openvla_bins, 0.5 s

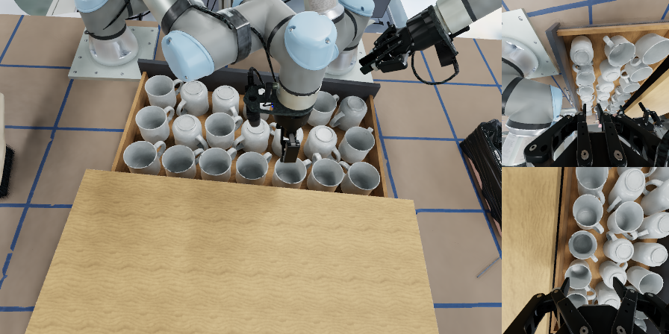R 72 -53 755, -6 46 89, -6 -89 46, 87. L 277 -246 785, -68 34 65, -10 83 -54, 26. Camera 795, 7 -49 -87

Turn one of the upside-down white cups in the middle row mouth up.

184 99 168 123 125 124 255 128 128 128 128 128 128 75
